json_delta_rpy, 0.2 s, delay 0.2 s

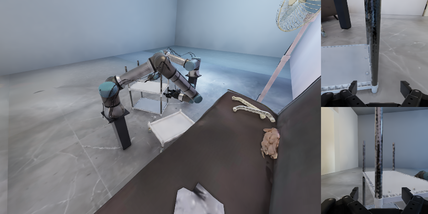R 5 8 70, -98 -19 -1, -19 98 0, 88. L -586 128 -183, 24 -79 -56, -96 -29 0, 88. Camera 735 -805 662, -57 57 -59, 71 71 0

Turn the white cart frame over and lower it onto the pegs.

{"right": {"position": {"x": -21.4, "y": -4.1, "z": -1.8}, "grip": 0.82}, "left": {"position": {"x": 10.4, "y": -19.3, "z": -15.9}, "grip": 0.82}}
